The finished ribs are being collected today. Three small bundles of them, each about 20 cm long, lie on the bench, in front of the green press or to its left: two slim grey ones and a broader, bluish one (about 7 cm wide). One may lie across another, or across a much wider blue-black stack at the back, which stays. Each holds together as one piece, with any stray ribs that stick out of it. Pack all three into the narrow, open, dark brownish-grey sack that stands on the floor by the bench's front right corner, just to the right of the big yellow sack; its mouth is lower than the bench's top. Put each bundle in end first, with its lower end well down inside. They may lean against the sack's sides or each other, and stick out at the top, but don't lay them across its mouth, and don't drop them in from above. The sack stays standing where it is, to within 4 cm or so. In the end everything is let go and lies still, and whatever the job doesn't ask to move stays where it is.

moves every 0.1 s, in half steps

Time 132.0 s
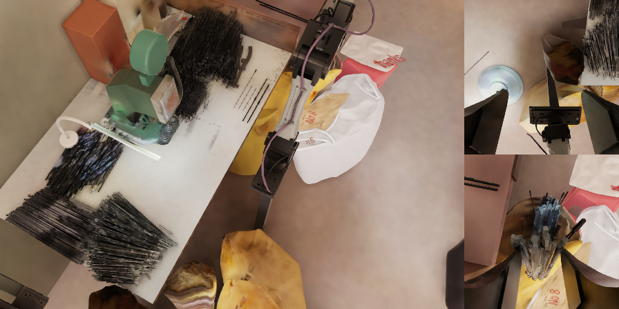C564 R590762501519557580596507473046 L401701258458588521545500589087

R557404594548520495490
R550402587547516494490
R541424579541510493490
R538444586542508490490
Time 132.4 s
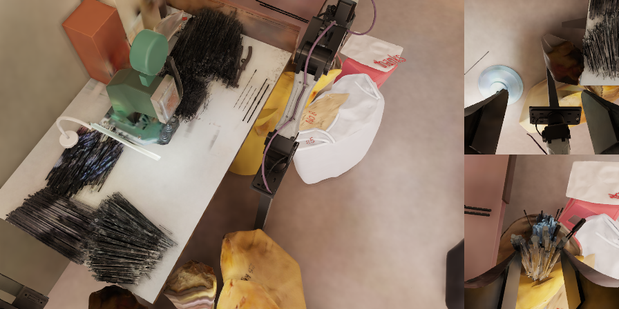C564 R595765509523552582594511467046 L401701258458588521545500589087

R534464583538506488490
R524480569534504489490
R521480561532504490490
R517476559532504490490
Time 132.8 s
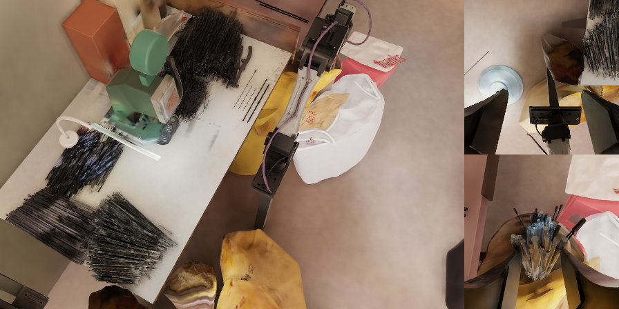C564 R597779511525553581593511465046 L401701258458588521545500589087

R516458557534504489490
R510466556532502490490
R509476555530502491490
R505494553529502492490
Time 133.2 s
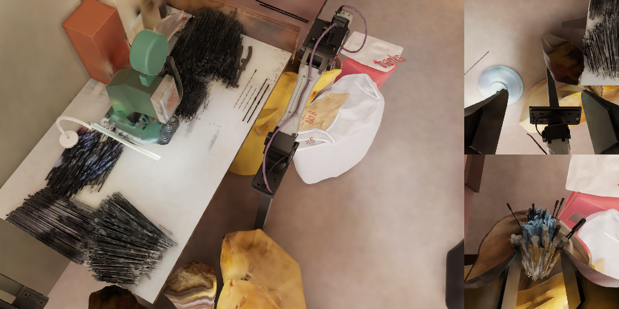C564 R596788511525552581593510464046 L401701258458588521545500589087

R506484550527502493490
R507486551525502494490
R507500544521502495490
R507516541518504495490
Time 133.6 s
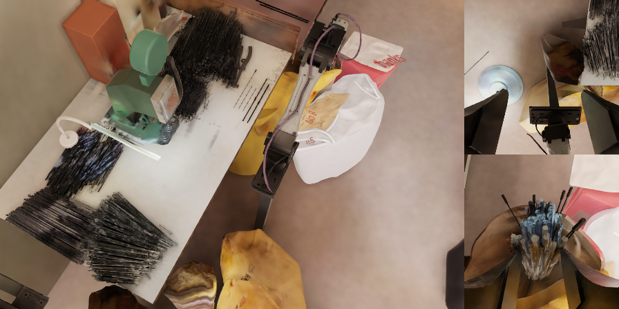C564 R595797513525551582593511465046 L401701258458588521545500589087

R509510537517504496490
R508508531512504496490
R511504526509504496490
R511506522507504495490
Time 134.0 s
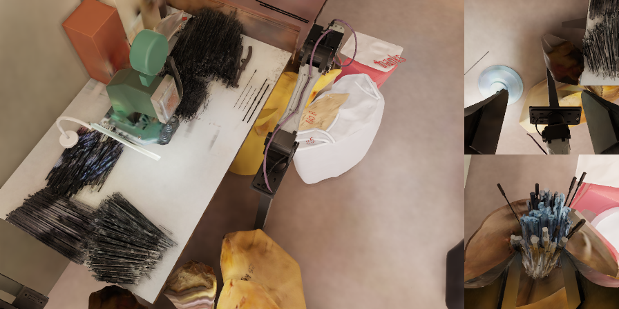C564 R594803514524550583593512465046 L401701258458588521545500589087

R511506519505504497490
R510506517503504498490
R510504515
R511502512
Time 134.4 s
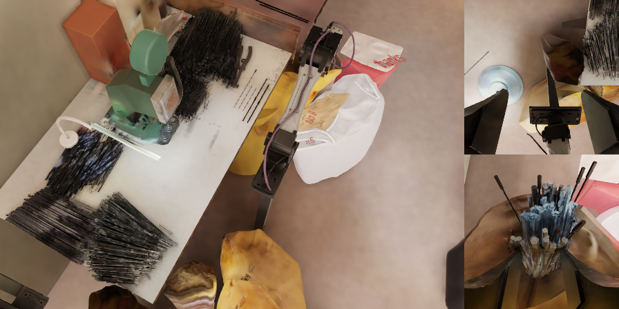C564 R593807514524551583593512466046 L401701258458588521545500589087

R511502512502504499490
R513498515503504498490
R513492518505504497490
R514488520505504497490
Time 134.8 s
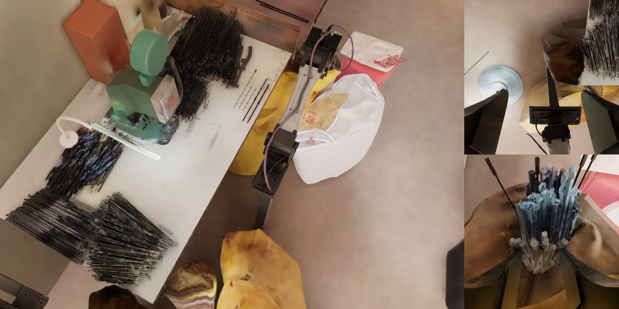C564 R592810513523553582593512465046 L401701258458588521545500589087

R514486520505504497490
R514484520505504497490
R514484520505504497490
R514484520505504497490
R514484520505504497490
R514484520505504497490
R514484520507504495490
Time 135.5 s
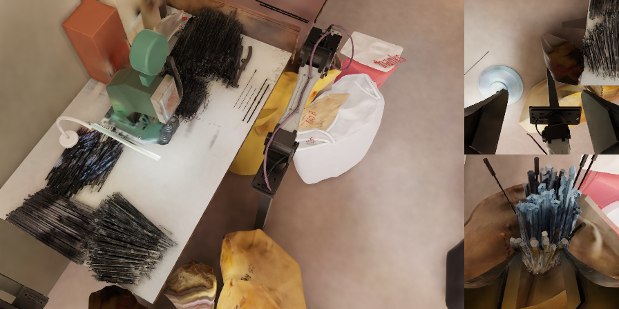C564 R593811514523554581593512465046 L401701258458588521545500589087

R513484518507504495490
R512482514507504495490
R511482512507504495490
R511482512507504495490
R511482512507504495490
R511482512507504495490
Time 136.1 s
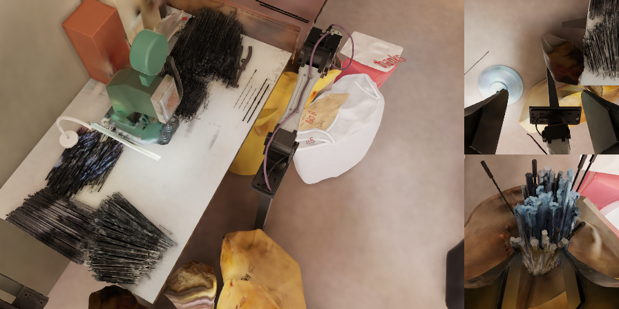C564 R593811514524554581593512464046 L401701258458588521545500589087

R511482512507502495490
R511482512507502495490
R509482513507502495490
R508482514507502495490
R509482513507502495490
R509484513507502495490
R509482513508502497490
R509482513508502497490
R509482513508502497490
R506484513506502498490
R506484513506502498490
R506482513505500497490
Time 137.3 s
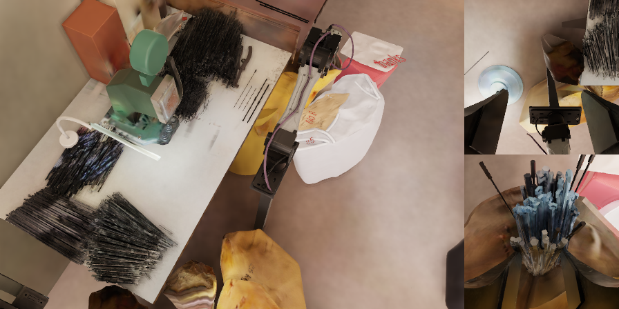C564 R593811514525553581592512464046 L401701258458588521545500589087

R506484513505500497518
R506484513505500497518
R506484513507500495516
R501486509506498498500
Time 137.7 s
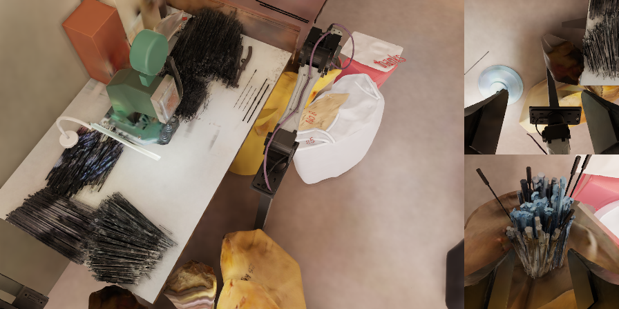C564 R594810515527553581592511462062 L401701258458588521545500589087

R499488508504498499500
R499488508504496499500
R497488510504496499500
R496474501504496499500
R494460492504496499500
R495428482504496499500
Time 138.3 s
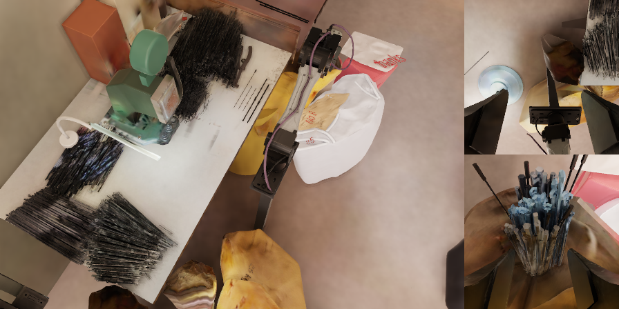C564 R594811513527554580592511462062 L401701258458588521545500589087

R495390476507496500500
R498348472507496500500
R505316477510496497500
R505350487510496497500
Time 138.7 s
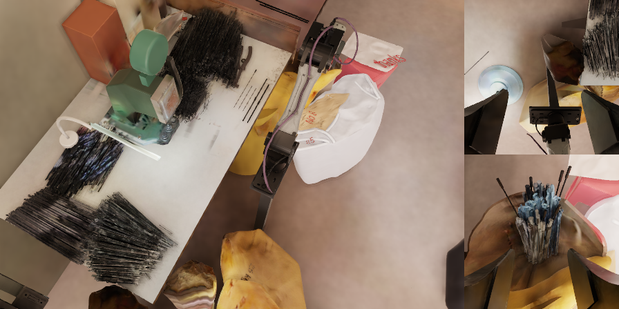C564 R594794509528552581591510461062 L401701258458588521545500589087

R500362473507494500500
R487380450500494503500
R476382421495494506500
R474360415501492504500
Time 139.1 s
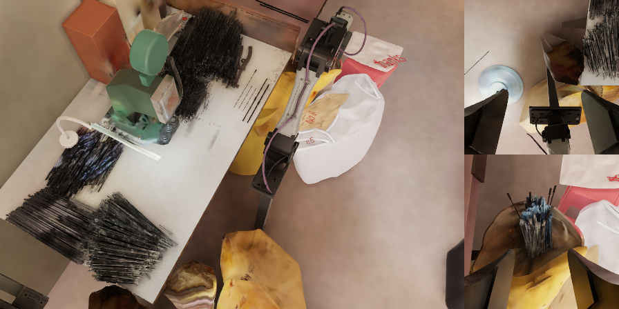C564 R595777502530552580591510459062 L401701258458588521545500589087

R478390442504492502500
R480434465502490503500
R480480482499490506500
R476502483495490506500
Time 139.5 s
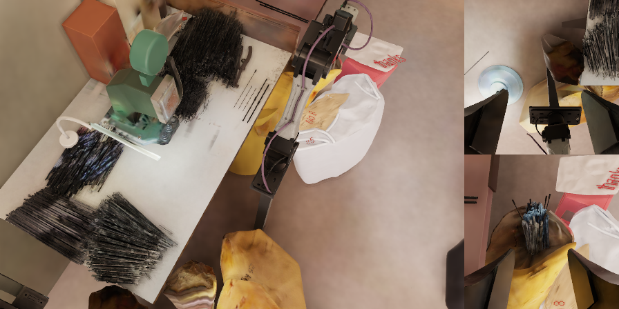C564 R595766498531549581591510459062 L401701258458588521545500589087

R478496486497490507500
R481494487499490506500
R479492488499490506500
R480490489501490504500
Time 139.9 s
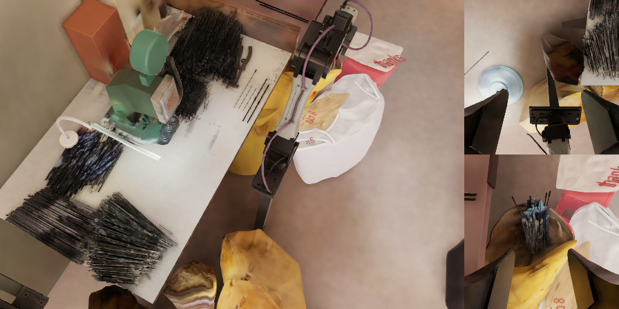C564 R594767498531551581591510459062 L401701258458588521545500589087

R482490488501490504500
R480490489501490504500
R480490489501490504500
R481490491501490504500
R480490489501490504500
R482490488501490504500
R481490491501490504500
R481488491501490504500
R483490490501492504500
R483488490501492504500
R481488491502492506500
R483488490501492504500
R483488490501492504500
R483488490502492503500
R481488491503492505500
R481488491503492505500
